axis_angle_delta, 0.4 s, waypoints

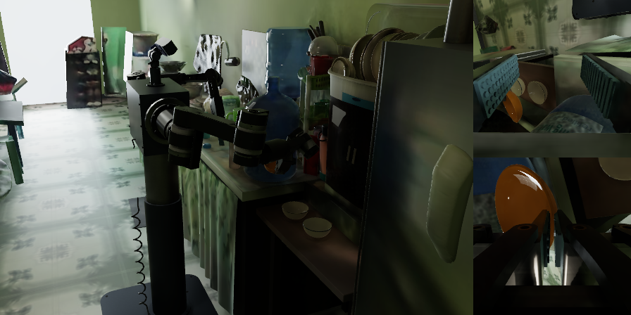R 469 -125 222, 17 71 -69, -30 -63 -72, 4. L 324 147 289, -5 -61 -79, 6 79 -61, 60. Camera -332 -1656 908, 35 87 -34, 93 -37 0

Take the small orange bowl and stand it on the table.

right position: 5.7 -26.0 -10.0; rotation: -0.18 0.05 -0.98 25.4; gripper: 0.0
left position: 0.0 0.0 0.0; rotation: 0.06 -0.09 -0.99 0.2; gripper: 6.2
